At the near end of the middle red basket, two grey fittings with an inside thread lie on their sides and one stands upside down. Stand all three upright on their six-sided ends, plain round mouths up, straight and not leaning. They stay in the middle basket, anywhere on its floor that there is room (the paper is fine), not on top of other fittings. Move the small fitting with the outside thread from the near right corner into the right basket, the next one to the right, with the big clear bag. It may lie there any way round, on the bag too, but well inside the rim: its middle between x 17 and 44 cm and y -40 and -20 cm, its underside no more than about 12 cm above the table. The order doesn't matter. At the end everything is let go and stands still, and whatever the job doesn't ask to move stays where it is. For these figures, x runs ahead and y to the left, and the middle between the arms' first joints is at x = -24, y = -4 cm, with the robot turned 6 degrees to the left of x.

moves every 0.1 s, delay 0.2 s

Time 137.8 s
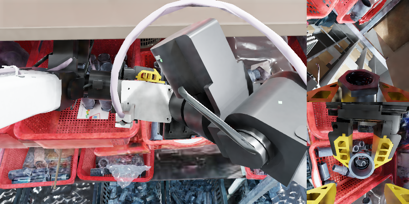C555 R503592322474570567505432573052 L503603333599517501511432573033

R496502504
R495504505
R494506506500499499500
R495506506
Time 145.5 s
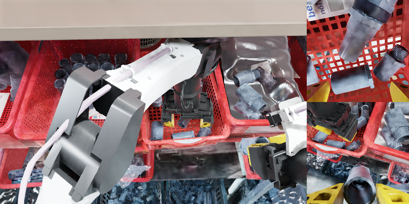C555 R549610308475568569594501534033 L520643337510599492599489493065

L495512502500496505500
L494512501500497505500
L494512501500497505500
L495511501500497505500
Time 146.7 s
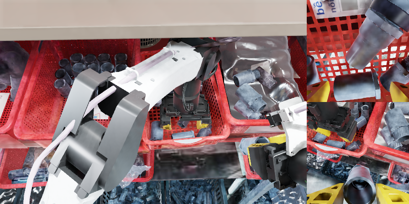C555 R549610308475568569594501534033 L518646337506600492600494500065

L501498501
hold
L501498501
L501498501
L499498497497497500500
L497499492494493500500
L498502487490489500500
L498505483487487500500
L501510485489489499500
L502514488491491498500
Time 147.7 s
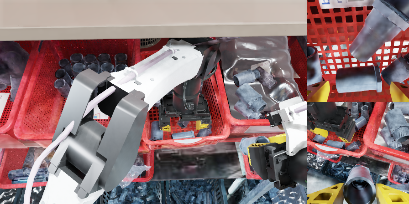C555 R549610308475568569594501534033 L518645335505599488600496505065

L501516491493494499500
L499519490494495500500
L498519491495497500500
L497516491495498501500
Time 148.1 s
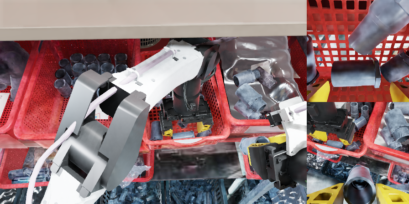C555 R549610308475568569594501534033 L519646333507598483599495513065

L497512491495498501500
L497510492495498500500
L497510492495499500500
L497510492495499500500
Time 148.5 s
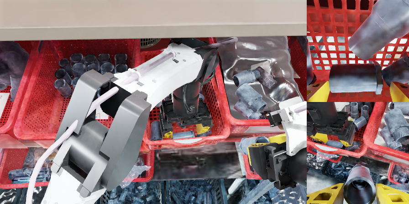C555 R549610308475568569594501534033 L518647333507598483599495514065

L497509494496499500500
L498507496
L498505498
L499502500
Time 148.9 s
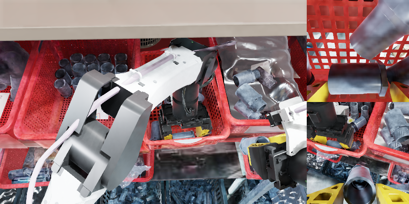C555 R549610308475568569594501534033 L518649331507598479599496514065

hold
L499499502
L499499502
hold
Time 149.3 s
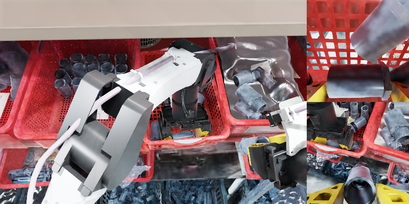C555 R549610308475568569594501534033 L518650330507597478599496515065

hold
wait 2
L500500501501500500491
L501500500501500500491
L500500500500500500482
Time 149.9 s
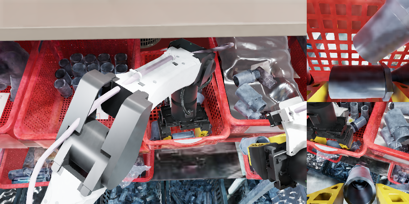C555 R549610308475568569594501534033 L518650330507597478599496515065

L500499499500500501485
L500499499500500501487
L501499501501500500491
L500494501501500500491
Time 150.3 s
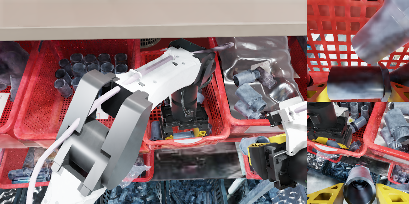C555 R549610308475568569594501534033 L518650331508597479599496515056

L499489501500500501491
L499488502504502502490
L499487502507504503490
L499488502509504503490
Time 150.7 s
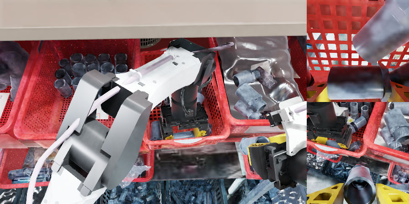C555 R549610308475568569594501534033 L518650331507597478599496516056

L498485502511504504490
L498483503513504504490
L498482504514504504490
L499481504514503502490
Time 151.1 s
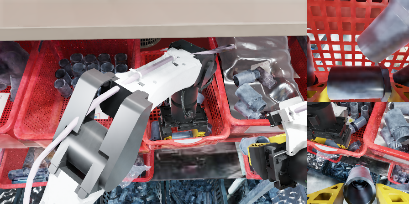C555 R549610308475568569594501534033 L517650331504598483599498514056

L499479505514503500490
L500478505514504497490
L501476504513505495490
L503474503512509492490
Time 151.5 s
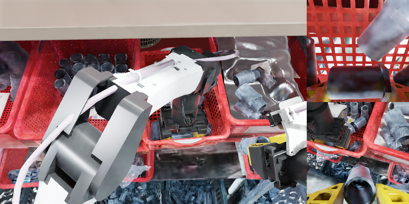C555 R549610308475568569594501534033 L516650332503600494599498511056

L504474503512512491490
L504474503512517489490
L504474502512521488490
L503472502512525488490
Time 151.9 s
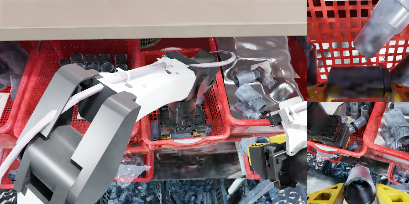C555 R549610308475568569594501534033 L517648333510599505599489505056

L501471503513528487490
L500468504517533487490
L500467503520536488490
L498463503524539490490
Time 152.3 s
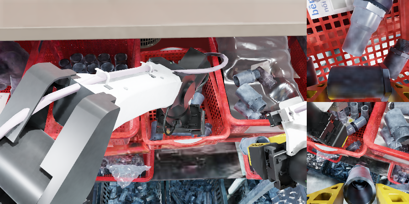C555 R549610308475568569594501534033 L517644334524596513596478482056

L496461504528540491490
L490457504530535492490
L485455504531530493490
R498501503 L479454500524521489490
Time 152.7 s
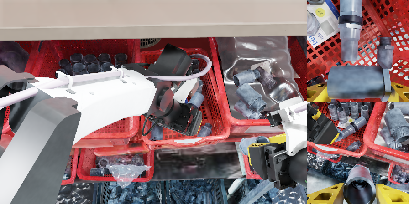C555 R549610308475568569594501534033 L515638337540588525582477447056

R496502506499500500490 L476455497518514486490
R492505513498501500490 L476460491506508481490
R487507518497501501490 L481465486497504478490
R481514526495503501490 L486469483489500475490
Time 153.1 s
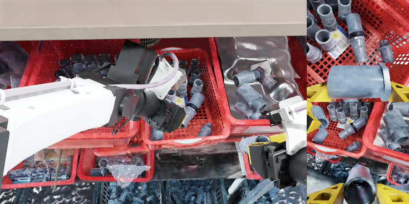C555 R549609309475568569594499534033 L507627339554576536571482432056

R477518532494505501490 L490470482484497473490
R475519535495508501490 L491469481478492473490
R476521535495511501490 L490470480474489473490
R475518537498513501490 L489472481471486475490
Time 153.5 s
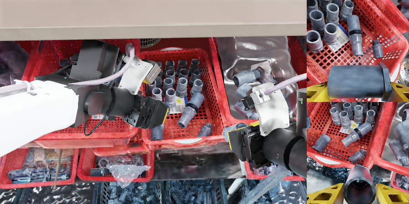C555 R542613317474570567593500536033 L499623336565569532569464437056

R474519540498514501490 L488474482469484476490
R470522541497510500490 L487477483468482478490
R467524542495506499490 L486478484467480480490
R459525541493491496490 L484480484465478481490
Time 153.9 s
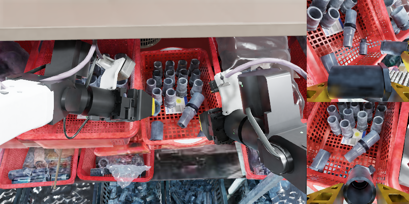C555 R530620331479573566596502529033 L493618332576560525565431469056

R453526539492477493490 L482481485464477481490
R452525529492464493490 L478481485463475480490
R451526518493455494490 L476481484462474480490
R456524507496455497490 L474478483461473478490
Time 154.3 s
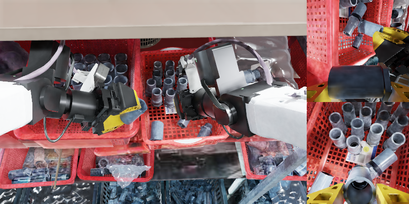C555 R518627347478579558593499537033 L486617329579557523555418515056

R461523502498457500490 L473477483461472477490
R472526496498469501490 L476476485466475477490
R481529495499478502490 L480476486470478478490
R489527493499487502490 L486477487477483481490
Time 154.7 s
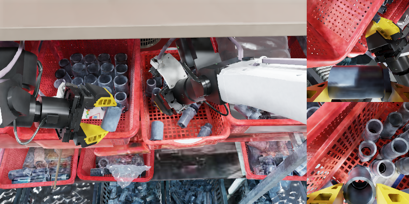C555 R506634352462583541571498570033 L475614325581552526527427562056

R493524494498492502490 L490479488482487484490
R496519492497495502490 L497482491490492488490
R498518491496497501490 L501486493496497492490
R498515491496498501490 L503488494500499494490
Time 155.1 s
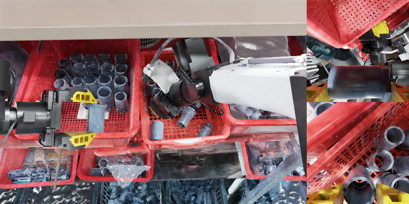C555 R502639352456581538562497579033 L469611322583547530502443582056

R499515491496498501490 L503488496502500496490
R499515491496498501490 L502489496502501496490
R499515491496498501490 L502488496503501496490
R500514490496498500490 L502490497503501497490
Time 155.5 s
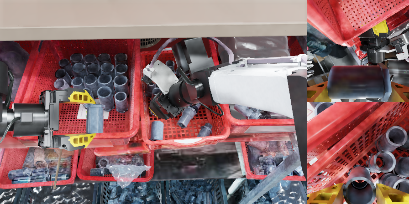C555 R502639352455581537561497579033 L469610322584546530498447585056

R501511492497499500490 L502494497
R501507494 L501498498
R501507495
R502507495
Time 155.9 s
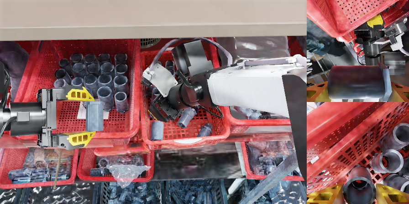C555 R501641351454581536560499580033 L469607321585542531497445583056

R502507495
R502507495
R502507495
R502506495
R502506495
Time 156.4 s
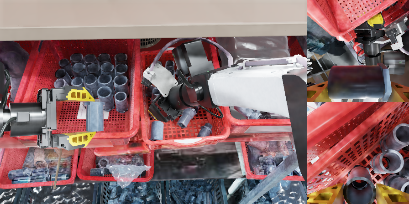C555 R501641351453581536560499580033 L469607321585542531497445583056

R502506495
R503506496
R503506496
R503506495
R503505495
R503504495
R504504495
R503504495
R503504495
R503504495
R503504495
R503504495498500499514
R503504495498501499514
R502502496498501499509
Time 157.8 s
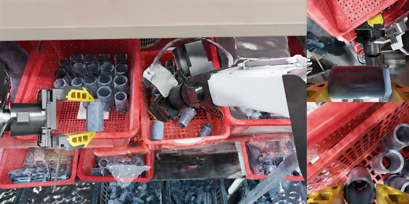C555 R502641351453581535559499580034 L469607321585542531497445583056

R498490508503500501500
R497487510504500501500
R497487510504500501500
R497487510504501501500
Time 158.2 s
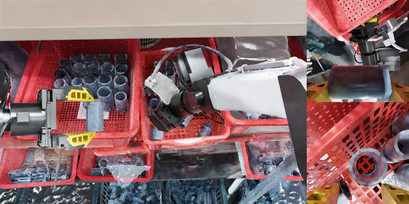C555 R503645347455584531559502580045 L469607321585542531497445583056

R498488509504501501500
R499491506
R499493505
R499493504
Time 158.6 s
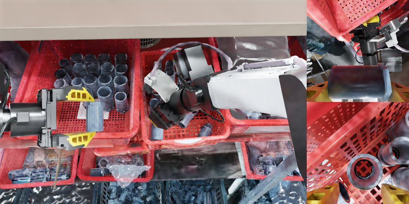C555 R503644348454583532559502580045 L469607321585542531497445583056

R500494504
R500495503
R500495502
R500495501
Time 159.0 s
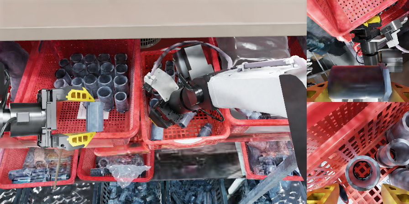C555 R503644349455583533560501580045 L469607321585542531497445583056

R500496501
R500498500
hold
hold
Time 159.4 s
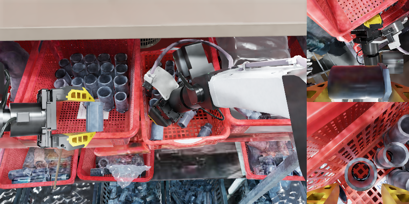C555 R502642350454582534560500580045 L469607321585542531497445583056

hold
R502495498
R503489496
R506487494497503499500
R509489493494507498500
R513498494488516496500
R516504495485524494500
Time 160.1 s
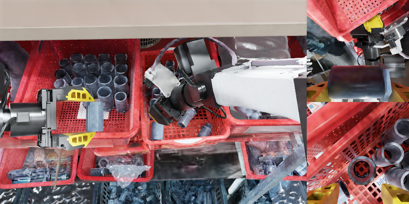C555 R503639348455583534561501579045 L469607321585542531497445583056

R518509495483532491500
R520513495483537489500
R519516493485537486494
R517522491486534484494
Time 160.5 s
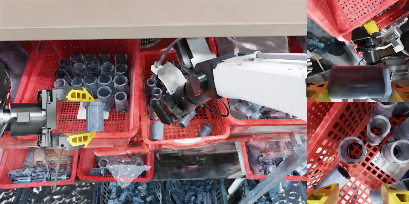C555 R509638346469591529578507562045 L469607321585542531497445583056

R518527488487530482495
R520529487488526480500
R520526486490523478500
R519524487491520477500
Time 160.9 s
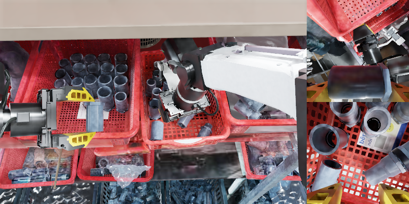C555 R514639343491597523594501533038 L469607321585542531497445583056

R517521487493517476500
R516519488493515476500
R514516489494514478500
R512515492495514479500
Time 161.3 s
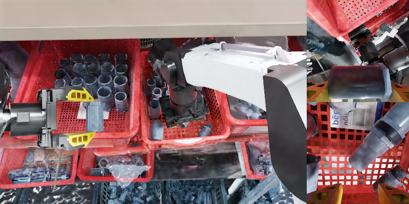C555 R519642339516598512597482515038 L469607321585542531497445583056

R511513493497515480500
R510512493497516481500
R510512494499517483500
R510512497501517485500
